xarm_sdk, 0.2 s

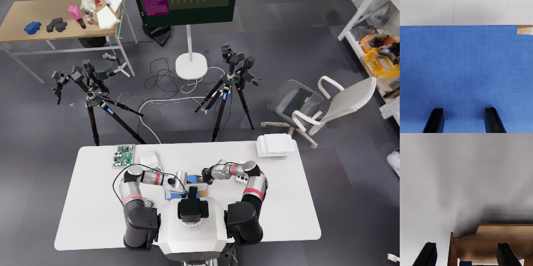R 287 -59 47, -4 42 -91, -100 -9 0, 61. L 212 75 114, 1 -1 -100, -10 100 -1, 41. Camera 8 -41 1442, 42 -1 -91, -4 -100 -1
right.set_servo_cartesian([287.2, -59.0, 47.1, -179.9, 24.9, -84.9])
right.set_gripper_position(589)
left.set_servo_cartesian([212.3, 75.0, 113.5, -179.5, 0.7, -174.3])
left.set_gripper_position(396)

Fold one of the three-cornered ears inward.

right.set_servo_cartesian([263.1, -53.4, 42.7, -180.0, 24.9, -84.4])
right.set_gripper_position(581)
left.set_servo_cartesian([209.6, 76.0, 111.6, -179.7, 0.2, -174.2])
left.set_gripper_position(382)
